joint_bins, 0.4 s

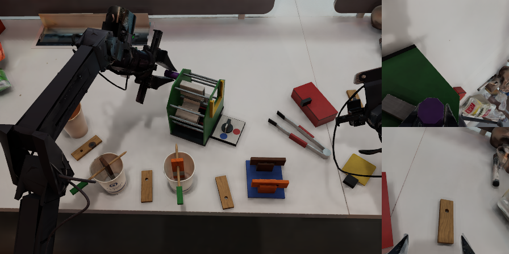R joints -9 104 60 17 -4 -20, 514 -367 103, 87 -6 -49, 9 -96 28, 41. L joints -11 140 139 -53 29 -81, 570 97 128, 37 -59 -72, 74 -29 61, 18. Camera 8 8 711, 57 5 -82, 4 -100 -4

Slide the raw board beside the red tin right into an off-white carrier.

111 146 116 170 101 147 122 128 128 128 128 128 128 17
